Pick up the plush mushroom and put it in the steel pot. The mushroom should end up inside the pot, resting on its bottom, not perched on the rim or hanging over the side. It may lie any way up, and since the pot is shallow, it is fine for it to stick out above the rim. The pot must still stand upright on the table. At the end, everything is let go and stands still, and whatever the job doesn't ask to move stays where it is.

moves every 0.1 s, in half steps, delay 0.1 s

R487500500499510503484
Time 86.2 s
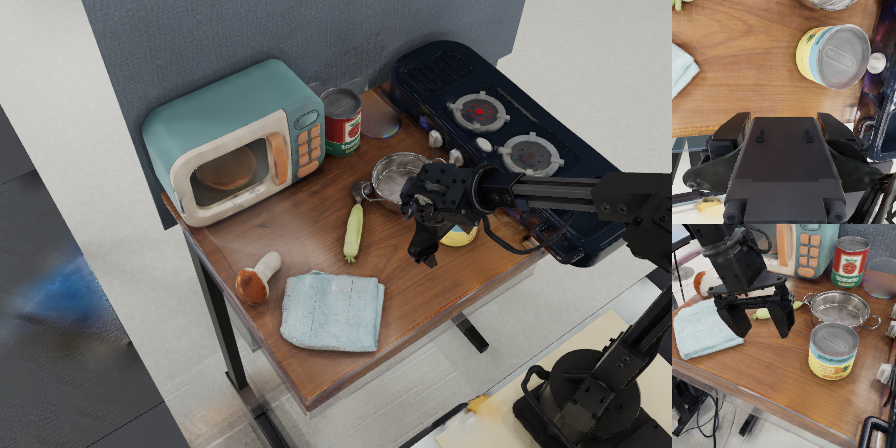C554 R532678370522595523428532439056

R468500499499522509484
R448502497497530510491
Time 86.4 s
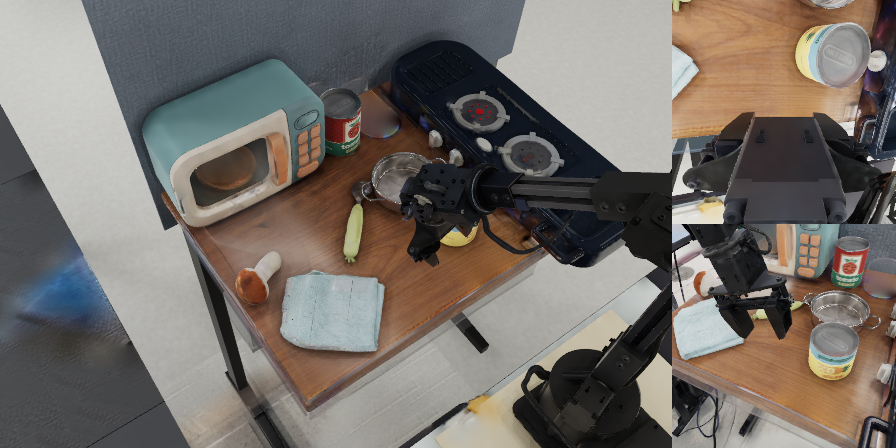C554 R532678370523595523425532442045

R427500497497534514500
R420502495497532514500
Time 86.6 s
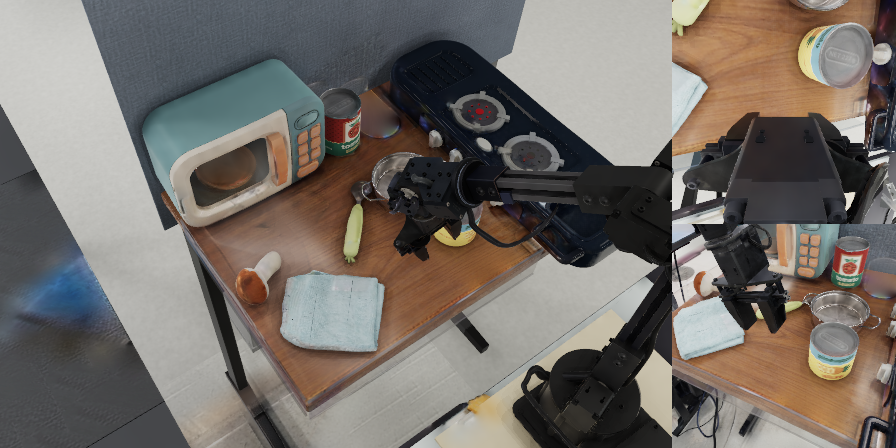C554 R528678371523595520417530452041

R421502494496532512500
R420502495496532512500
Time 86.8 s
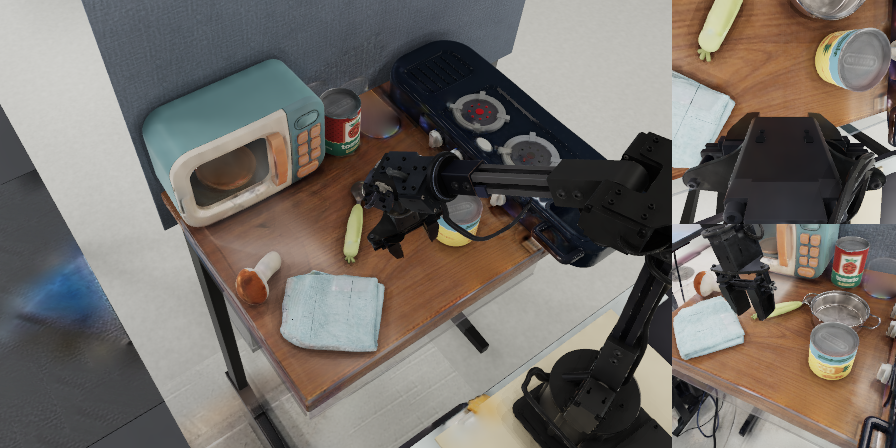C554 R521679371522596517411526463041

R420504495497532514500
R419506493497532514500
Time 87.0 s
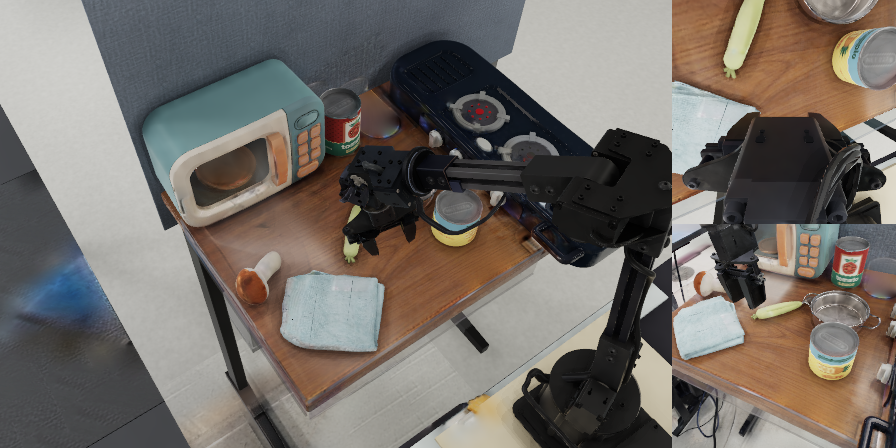C554 R513679371520597514406523474041

R419506493496532512500
R419506493496534512500
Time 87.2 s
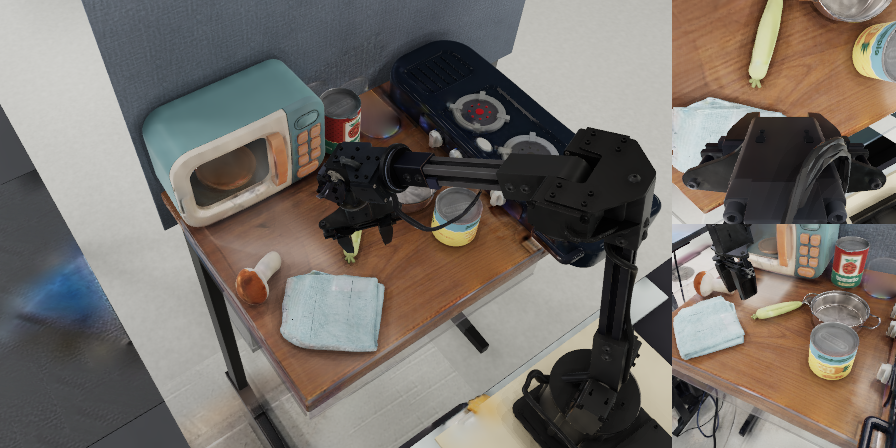C554 R506679372518598511403519486041

R421506492496534512500
R420508490497532514500
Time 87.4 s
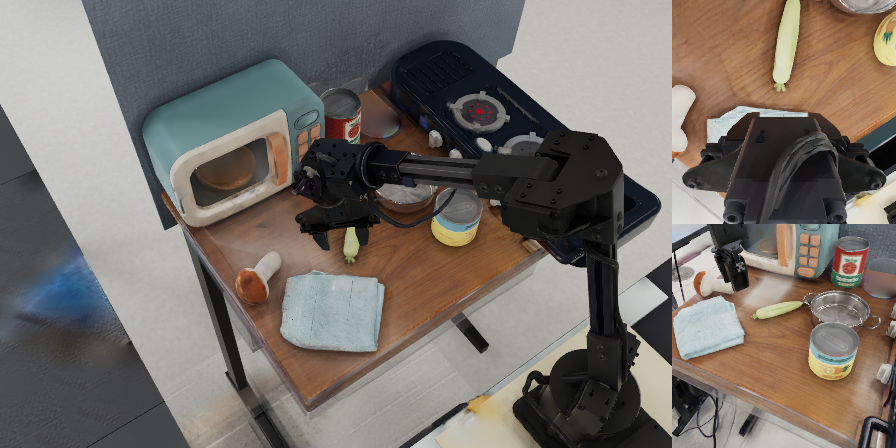C554 R499680372516598509401516499041

R420510490495532515500
R448506491494518508500
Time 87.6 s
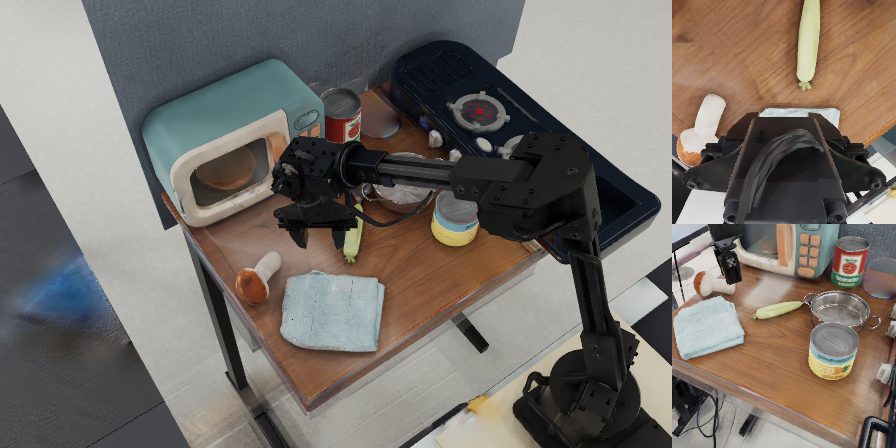C554 R494681372513599508401512508041

R456506490496516508500
R450506490497522510500
